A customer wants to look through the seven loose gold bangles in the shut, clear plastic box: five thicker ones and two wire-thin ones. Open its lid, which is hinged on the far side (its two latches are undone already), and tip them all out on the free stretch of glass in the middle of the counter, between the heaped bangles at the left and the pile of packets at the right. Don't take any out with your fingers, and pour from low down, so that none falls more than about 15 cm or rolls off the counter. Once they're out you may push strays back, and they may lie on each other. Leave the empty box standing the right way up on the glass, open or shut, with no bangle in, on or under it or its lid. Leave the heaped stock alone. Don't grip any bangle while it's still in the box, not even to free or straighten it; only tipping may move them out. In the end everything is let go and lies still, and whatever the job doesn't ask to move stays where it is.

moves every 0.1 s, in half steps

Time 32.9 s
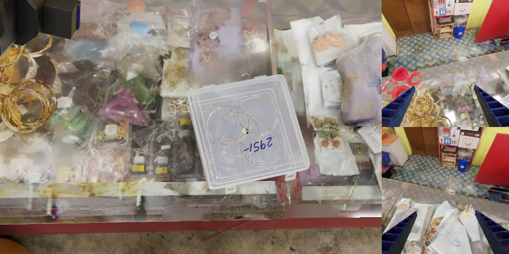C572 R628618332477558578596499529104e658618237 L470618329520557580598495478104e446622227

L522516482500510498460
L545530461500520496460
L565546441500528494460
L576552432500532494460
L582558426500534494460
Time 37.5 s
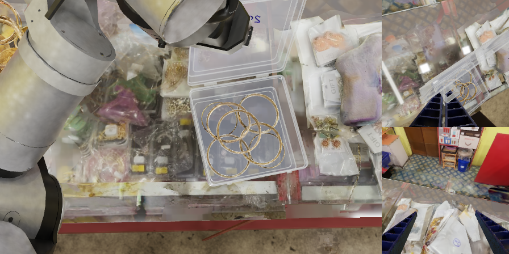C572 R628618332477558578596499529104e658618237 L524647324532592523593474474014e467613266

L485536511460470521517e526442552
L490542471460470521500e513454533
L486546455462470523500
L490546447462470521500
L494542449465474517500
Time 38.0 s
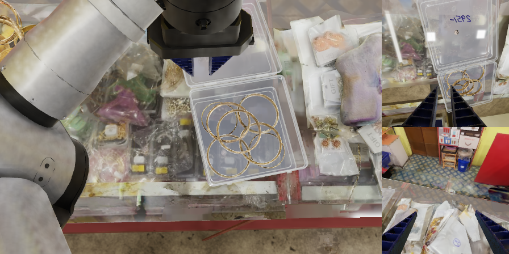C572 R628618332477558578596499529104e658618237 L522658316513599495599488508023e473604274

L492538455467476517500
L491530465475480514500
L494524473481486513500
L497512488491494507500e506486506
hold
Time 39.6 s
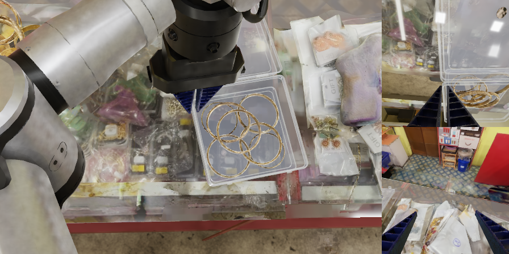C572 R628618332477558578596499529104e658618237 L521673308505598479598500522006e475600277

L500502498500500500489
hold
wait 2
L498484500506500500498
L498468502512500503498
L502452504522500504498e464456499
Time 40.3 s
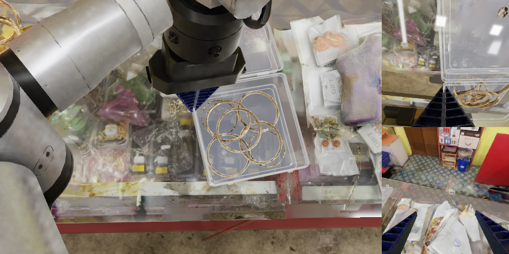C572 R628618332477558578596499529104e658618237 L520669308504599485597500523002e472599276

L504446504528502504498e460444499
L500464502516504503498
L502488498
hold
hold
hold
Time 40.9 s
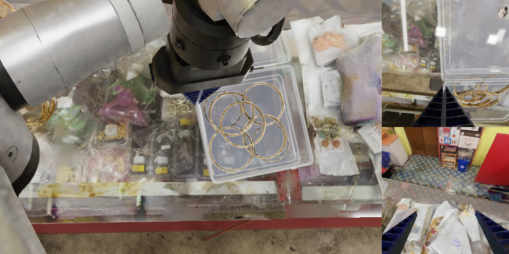C572 R628618332477558578596499529104e658618237 L520664309502600494598499522002e466592275

L477488510512502503498
L454478520522506506498
L430472529528508506498
L417470530530510504498e425460458
L407472531532508505498e422458446
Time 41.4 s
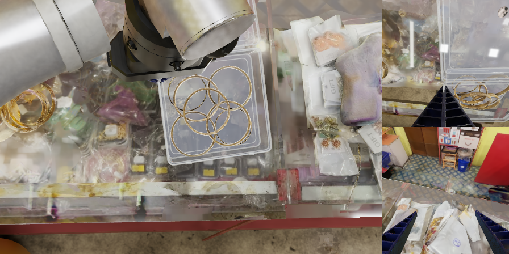C572 R628618332477558578596499529104e658618237 L504658315498599515599500517002e454586268

L407476529532510507498
L414476525530510504498
L422474528532508503498
L430476529536506505498
L436476527540506505498
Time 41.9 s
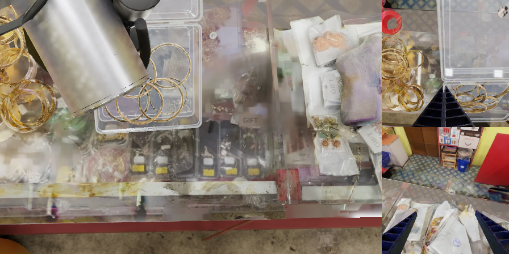C572 R628618332477558578596499529104e658618237 L483651324495589545600501510002e438578251

L458476525544506503498
L476476524548504504498
L497480514550504504498
L502486504550502504499e485532461
L509494493548502504499e489552463
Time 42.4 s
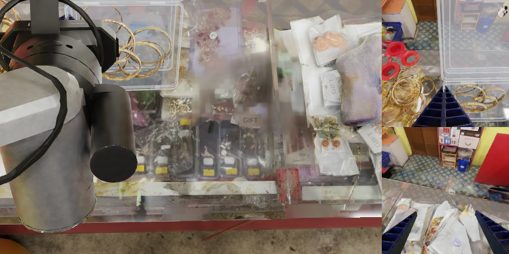C572 R628618332477558578596499529104e658618237 L477644330493559581600501508002e432579238

L507496491548500502499
L505504488548502502499
L501512484546500504499
L497514484546498504499
L497512486548498504499
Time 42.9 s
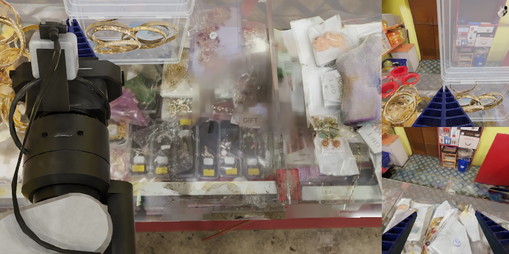C572 R628618332477558578596499529104e658618237 L479642328493515599600500507002e433599229

L495510486548498506498
L495510486548498506498e539590465
L495492490546498506499e536572475
L491474491542498505499
L494474496534498503499
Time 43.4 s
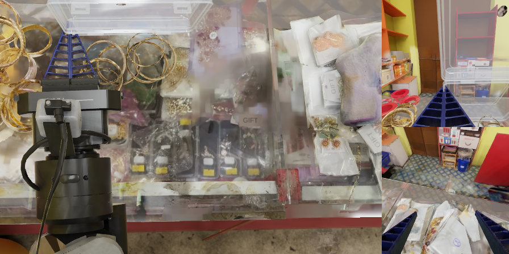C572 R628618332477558578596499529104e658618237 L479638325492474596600500508002e441616224

L498490498526498502499
L500496500514500501499
hold
hold
hold
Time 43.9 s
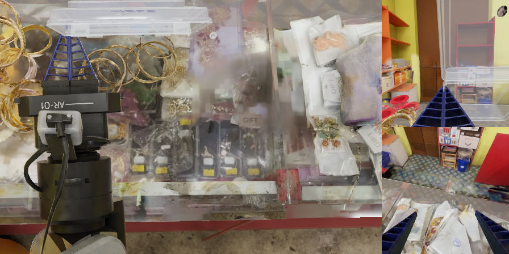C572 R628618332477558578596499529104e658618237 L479637325492466594600500508002e443619225

hold
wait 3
L499494514486500499498
L496490528470498500499
L499480544456500495498
L504480554448502492498
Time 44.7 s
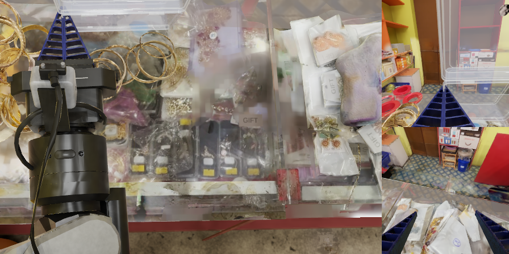C572 R628618332477558578596499529104e658618237 L476638332490493599599502510002e438610227

L512476557448502492499
L516482555448502494499
L533482543446504494499
L548478532444504494499
L571482514442504491499
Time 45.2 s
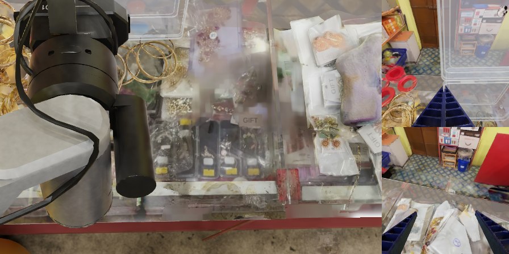C572 R628618332477558578596499529104e658618237 L481639341490542590600502510002e436593242

L586486503441502491499
L605496488438504493499e564496607
L610500481440504493499e580506609
L605510472444502492499
L593520467446498494498
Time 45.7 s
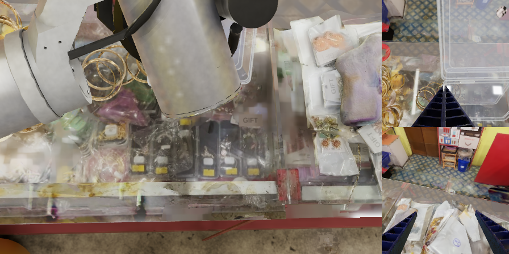C572 R628618332477558578596499529104e658618237 L505643335495584555600501508002e452591265

L590532459444500494498
L582540456444500494498
L564558457442498495498e579490546
L551574458442500495498e575492536
L527584466444498496498
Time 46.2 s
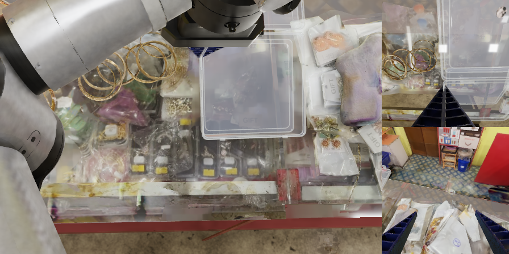C572 R628618332477558578596499529104e658618237 L522658322499600506600500507002e473591279

L514590469442498493498
L503572482458496497498
L501550492474494498498
L502528496488498499498e532494507
L502520496e512492505
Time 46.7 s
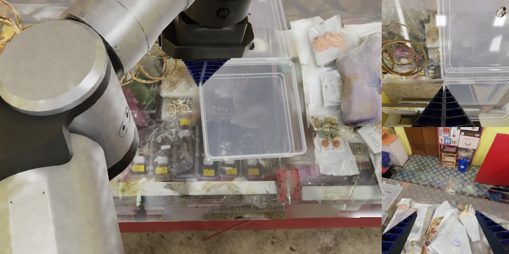C572 R628618332477558578596499529104e658618237 L523672318502598479600500508002e488594282

L500510502
L500506502
L500504500
L500504500
L500504500
L500504498
L500504498
L500504498
L500504498
L500504498
L500504498
L500504498
L500504498
L500504498500500500516
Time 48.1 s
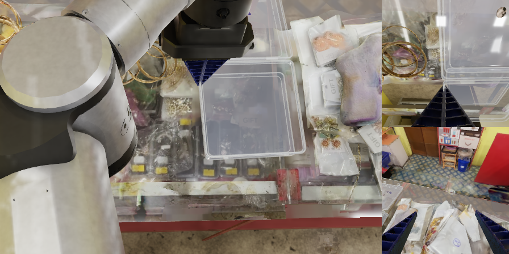C572 R628618332477558578596499529104e658618237 L523672319501598479600500508003e488594282

L500504498500500500516
L500502498500500500512
L504498502
L502498502
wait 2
L502472506
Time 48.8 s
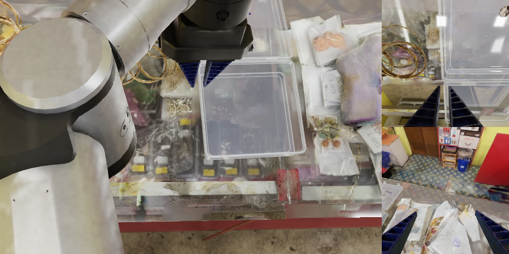C572 R628618332477558578596499529104e658618237 L523672319501598479600501508017e486593282

L501448510
L475426510512504497540
L449420506522508498540
L418424493536514499540
L405432486548520498540e333442425
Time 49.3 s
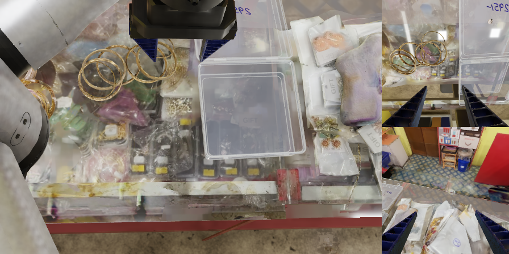C572 R628618332477558578596499529104e658618237 L510654321502600500600498502070e467584275

L389436481552522498540e334436396
L394438473550522498525
L403442478546520498509
L409444481542518499500
L429456484534512499500
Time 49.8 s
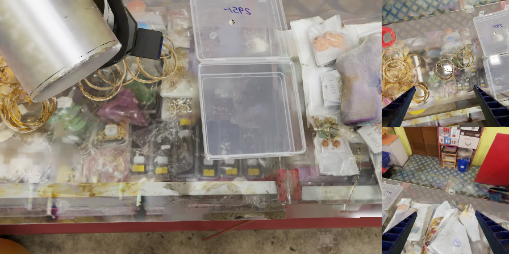C572 R628618332477558578596499529104e658618237 L485638318508591542599498485102e435568246

L443468487526508500500
L471486492512504501500
L491498493
L502502498
hold
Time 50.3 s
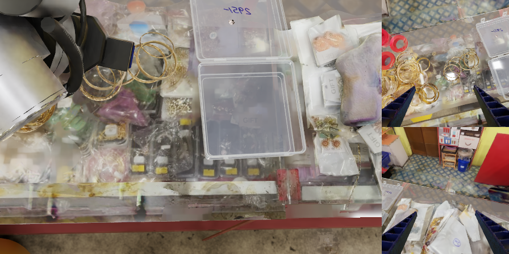C572 R628618332477558578596499529104e658618237 L480635317509587549598500482102e432561234

hold
hold
hold
hold
hold
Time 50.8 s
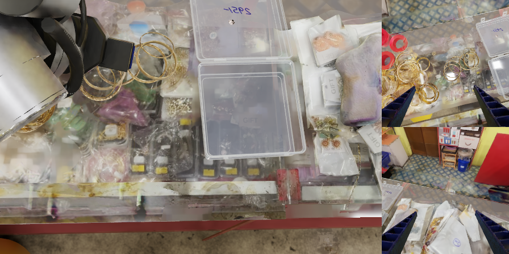C572 R628618332477558578596499529104e658618237 L480635317509587549598500482102e432561234

hold
hold
hold
hold
hold
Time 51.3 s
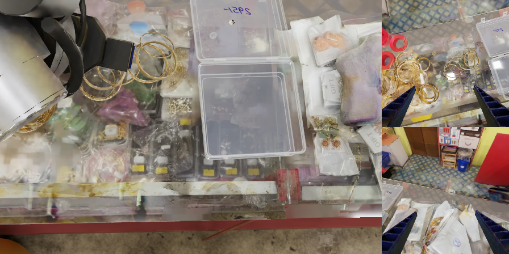C572 R628618332477558578596499529104e658618237 L480635317509587549598500482102e432561234

done
